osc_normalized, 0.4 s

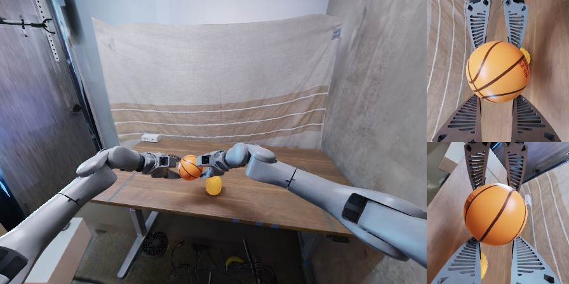R 731 78 172, 64 48 -59, 67 2 74, 70. L 727 179 173, 68 -44 -59, -67 -2 -74, 70. Base. Camera 46 26 648, 90 -1 -44, -1 -100 -1

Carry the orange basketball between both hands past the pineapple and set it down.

[0.003, 0.004, 0.032, 0.002, -0.006, 0.001, -0.16, 0.004, 0.004, 0.032, -0.003, -0.003, 0.001, -0.16, 0.012, -0.003, 0.000]
